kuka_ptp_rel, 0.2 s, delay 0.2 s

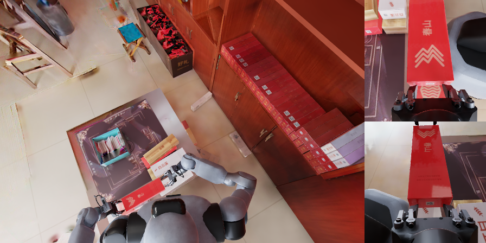R joints -35 62 -38 87 -2 -12 -58, 248 93 145, -26 64 -72, 93 37 -1, 53. L joints 124 -45 -54 -108 8 2 50, 130 366 156, 16 -37 -91, -92 -39 0, 53. Camera 45 -45 1581, 41 -3 -91, -11 -99 -2

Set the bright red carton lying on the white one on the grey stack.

R: PTP_REL {A1 -2.35, A2 3.88, A3 -0.57, A4 -1.38, A5 -0.54, A6 0.00, A7 2.92}
R: GRIP(52.3)
L: PTP_REL {A1 1.45, A2 1.18, A3 -3.22, A4 5.84, A5 -1.55, A6 -6.75, A7 1.82}
L: GRIP(52.0)
